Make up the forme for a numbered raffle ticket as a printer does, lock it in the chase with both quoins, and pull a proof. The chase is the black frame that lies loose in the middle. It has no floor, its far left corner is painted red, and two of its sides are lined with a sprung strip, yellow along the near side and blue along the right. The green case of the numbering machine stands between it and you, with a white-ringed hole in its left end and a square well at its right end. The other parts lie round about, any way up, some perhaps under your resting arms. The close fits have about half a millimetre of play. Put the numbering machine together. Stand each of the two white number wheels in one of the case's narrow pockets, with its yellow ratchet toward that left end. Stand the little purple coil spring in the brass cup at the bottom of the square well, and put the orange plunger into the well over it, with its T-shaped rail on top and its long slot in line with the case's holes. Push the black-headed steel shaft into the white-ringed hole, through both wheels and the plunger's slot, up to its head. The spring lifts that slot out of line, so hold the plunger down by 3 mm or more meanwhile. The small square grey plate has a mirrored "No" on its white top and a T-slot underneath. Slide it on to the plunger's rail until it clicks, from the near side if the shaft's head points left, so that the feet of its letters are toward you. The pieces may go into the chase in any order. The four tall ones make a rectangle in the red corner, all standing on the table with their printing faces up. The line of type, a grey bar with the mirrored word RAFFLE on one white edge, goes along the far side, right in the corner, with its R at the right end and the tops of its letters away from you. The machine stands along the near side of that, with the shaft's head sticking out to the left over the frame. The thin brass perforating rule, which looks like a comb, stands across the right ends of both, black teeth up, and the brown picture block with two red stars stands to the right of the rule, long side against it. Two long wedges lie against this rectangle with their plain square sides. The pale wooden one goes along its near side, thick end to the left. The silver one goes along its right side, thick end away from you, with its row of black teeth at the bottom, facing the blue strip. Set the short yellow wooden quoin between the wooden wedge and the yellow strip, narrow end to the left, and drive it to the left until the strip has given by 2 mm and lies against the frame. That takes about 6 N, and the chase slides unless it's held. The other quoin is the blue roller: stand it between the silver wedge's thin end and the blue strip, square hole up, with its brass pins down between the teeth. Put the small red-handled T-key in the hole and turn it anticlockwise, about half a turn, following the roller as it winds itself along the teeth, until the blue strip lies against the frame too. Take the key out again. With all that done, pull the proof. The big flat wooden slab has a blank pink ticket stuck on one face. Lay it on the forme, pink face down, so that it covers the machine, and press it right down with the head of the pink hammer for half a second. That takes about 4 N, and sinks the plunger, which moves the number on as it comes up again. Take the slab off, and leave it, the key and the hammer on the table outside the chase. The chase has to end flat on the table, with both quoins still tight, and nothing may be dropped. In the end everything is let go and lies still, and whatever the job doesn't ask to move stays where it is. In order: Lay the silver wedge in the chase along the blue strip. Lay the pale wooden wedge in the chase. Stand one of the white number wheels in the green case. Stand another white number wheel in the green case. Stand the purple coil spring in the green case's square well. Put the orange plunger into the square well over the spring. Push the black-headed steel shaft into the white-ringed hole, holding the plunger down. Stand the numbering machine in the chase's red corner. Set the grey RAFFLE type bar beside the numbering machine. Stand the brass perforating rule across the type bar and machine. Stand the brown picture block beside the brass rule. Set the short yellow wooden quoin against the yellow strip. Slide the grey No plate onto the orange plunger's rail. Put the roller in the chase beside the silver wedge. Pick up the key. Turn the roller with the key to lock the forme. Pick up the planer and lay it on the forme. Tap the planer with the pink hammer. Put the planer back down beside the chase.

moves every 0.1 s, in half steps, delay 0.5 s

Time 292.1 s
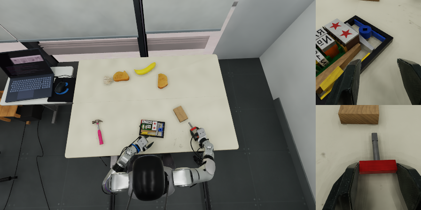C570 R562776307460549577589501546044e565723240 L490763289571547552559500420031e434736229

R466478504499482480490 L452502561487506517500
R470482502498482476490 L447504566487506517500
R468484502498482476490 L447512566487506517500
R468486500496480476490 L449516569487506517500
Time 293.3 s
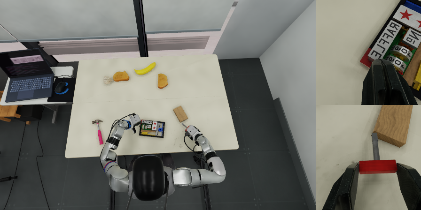C570 R549764306462570560567476570044e572707241 L472764319562572531544501410000e433723261

R462486495495472462490 L497500510
R462488495493474461490 L495494510
R462486495495472462490 L497492510
R466488494493474459490 L497492510
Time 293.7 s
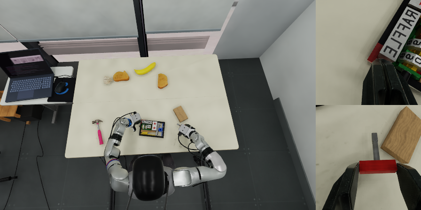C570 R540760307467579551547467582044e572704247 L472770321560574529543500410000e437723264

R466488496495474462490 L495492510
R464488497495474462490 L497492510
R468488498495474462490 L497492508
R464488497495472462490 L498494506
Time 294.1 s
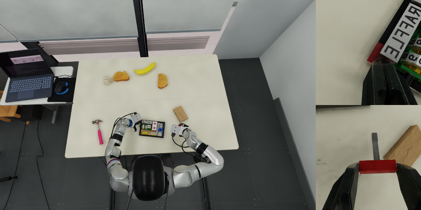C570 R532757306477587543524462589044e569704255 L472771321560574529544500410000e438723264

R466488498495474462490 L498496502
R466488500497474462490
R468488502497474462490
R468488504497474462490
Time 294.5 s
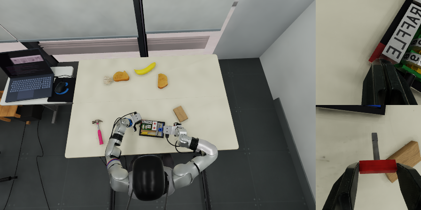C570 R525755306490593536500463593044e561703267 L472771321560574530544501410000e438723265

R464486505497474462490
R464484505497474462490
R466484506497476462490
R462486505497474464490
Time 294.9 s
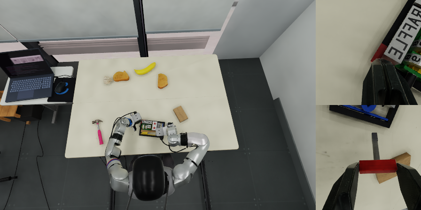C570 R518753304505595532475470592044e550698277 L472770322560574531544502410000e438723265

R466488506496476466490
R475492506498484478490
R483502507499490486490
R489510507501494490490
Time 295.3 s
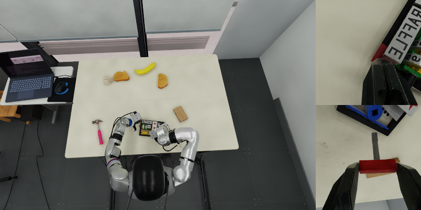C570 R511750304521593531453481586044e536692283 L472770322560574531544502410000e438723265

R485512507501492492490
R489508507502494494490
R491508507
R493508508
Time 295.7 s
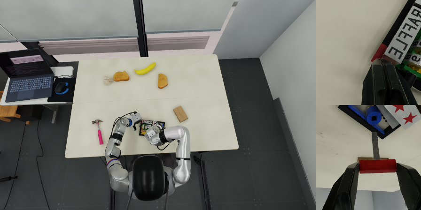C570 R506750304531589532442492581044e525689284 L472770322560574531544502410000e438723265

R493508510
R491508509
R491504511506498502490
R491498509
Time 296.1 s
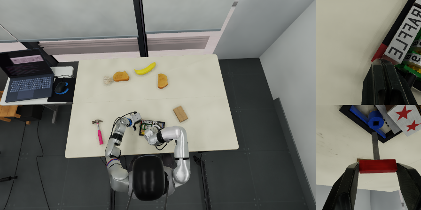C570 R505753304534588531439496579044e523691284 L472770322560574531544502410000e438723265

R493494512506498500490
R493492510
R491494509
R491492509
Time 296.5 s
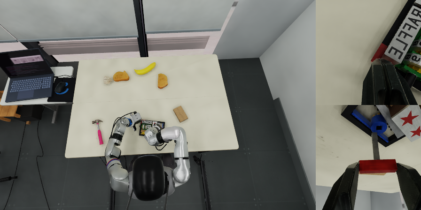C570 R506756303535589531439497579044e522692284 L472770322560574531544502410000e438723265

R493492510
R496494506
R496498502
R498498502
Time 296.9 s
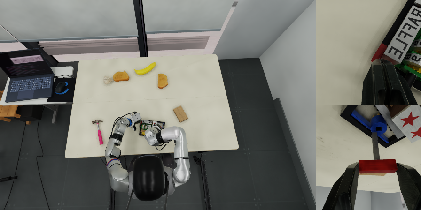C570 R506756304535588531439496579044e522693284 L472770322560574531544502410000e438723265

hold
hold
hold
hold
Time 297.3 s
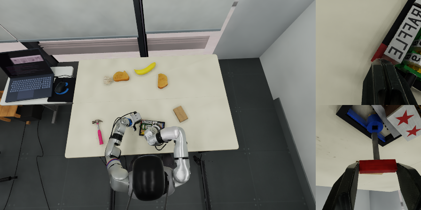C570 R505756305535588533439495579044e522693284 L472770322560574531544502410000e438723265

R500504500 L500504502
R500506500498500500490 L500506502
R498508500 L500508502498502500500
R498512496496498498490 L502506502
R498512496 L502508502
R500510496 L502510500
R500510496 L502508502
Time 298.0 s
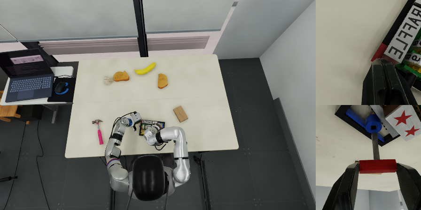C570 R505755305534588533439494579044e521693284 L471771322559574531545501411000e438723265

R500510496 L502506502
R500508496 L504506502
R500506496 L504508500
R500506496 L502508498
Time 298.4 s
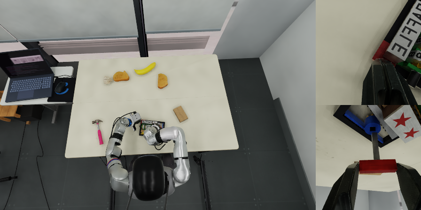C570 R504756305535588533438495578044e521693284 L471772322560574530544500410000e439723266

R500506496 L500508496
R500506496 L500508496
R500504498 L500508496
L500508496
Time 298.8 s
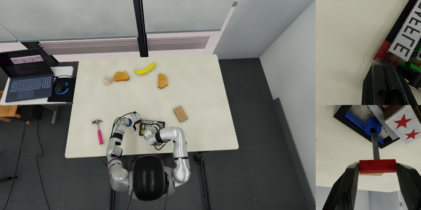C570 R504757305535588533438495579044e521694284 L472772323561574530544501410000e440723266

L500508496
L500508496
L498508496
L498506496
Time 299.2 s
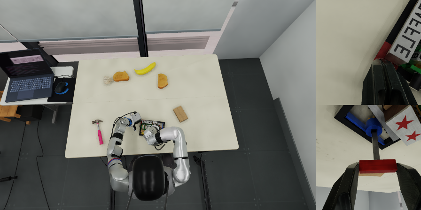C570 R504757305535588532438496578044e521694284 L472772323561573530544501410000e440723266

L498506496
R498500500 L498506496
R498502500 L498506496
R498502500498500500490 L498506496
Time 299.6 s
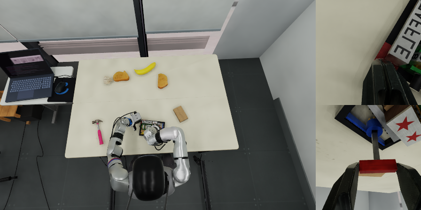C570 R504758305535588532438496578044e521694284 L472772323561573530543501410000e440722266

R500504500 L498506496
R500504500 L498506496
R500506500 L498506496
R500506500 L498506496
R500508500500496500490 L498506496
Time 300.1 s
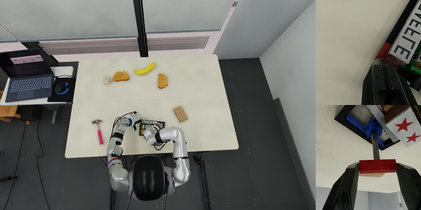C570 R504758305535588532438496578044e520694284 L472772323561574530543501410000e440722266

R498510500500494500490 L498506496
R498510500500492500490 L498506496
R498510500500490500490 L498506496
R498508498500492500490 L498506496
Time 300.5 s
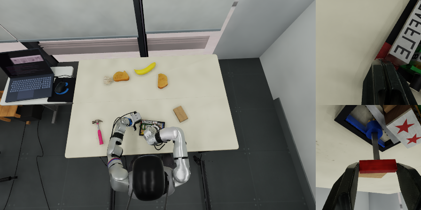C570 R504759305535588531438497578044e520695284 L472772323561574530543501410000e440722266

L498506496
L498506496
L498506496
L498506496
